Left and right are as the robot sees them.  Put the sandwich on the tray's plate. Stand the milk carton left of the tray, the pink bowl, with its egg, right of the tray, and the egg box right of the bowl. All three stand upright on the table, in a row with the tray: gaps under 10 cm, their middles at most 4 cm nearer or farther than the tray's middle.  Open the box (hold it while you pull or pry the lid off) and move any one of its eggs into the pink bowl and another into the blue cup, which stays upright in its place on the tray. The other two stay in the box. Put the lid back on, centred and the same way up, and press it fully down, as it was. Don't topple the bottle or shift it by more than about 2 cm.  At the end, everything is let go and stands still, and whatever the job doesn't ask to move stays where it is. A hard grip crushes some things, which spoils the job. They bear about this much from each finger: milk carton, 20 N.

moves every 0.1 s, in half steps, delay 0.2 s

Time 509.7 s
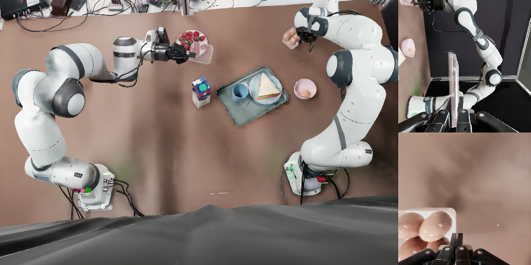C574 R640806462500600499564499423003e631684356 L493745406598490482490400502009e382680332

R628504347501508502497e535446414
R607506345503508500497e525452414
R584510348503508500497e514458419
R561512360502506499497e506466428
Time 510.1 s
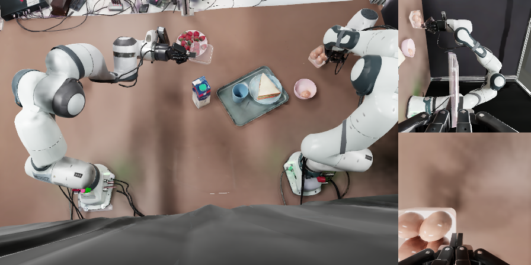C574 R672807431500600499558499419003e640673340 L493745406598490482490400502009e382680332

R543510377500506500497e498474438
R529506402e496480449
R518506429502504499497e494486463
R508504463e495492479
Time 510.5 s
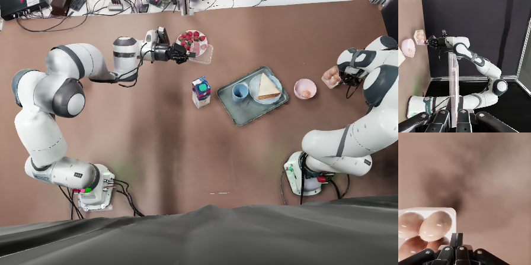C574 R684809405500600499554499416003e642666326 L493745406598490482490400502009e382680332

R501502487e498498494
hold
hold
hold
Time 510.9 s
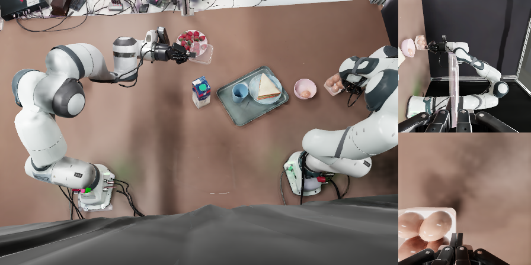C574 R686810395500600500553500415003e641664321 L493745406598490482490400502009e382680332

hold
R501514502
R501526502
R501530502
R502522503
R501514502
R501514502
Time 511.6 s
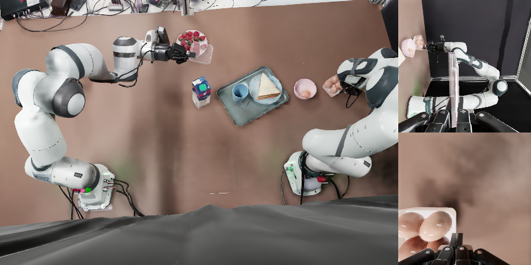C574 R686814395500600500553500415003e643666324 L493745406598490482490400502009e382680332

R501518502
R501516502
R501514502
R501508502500500500514
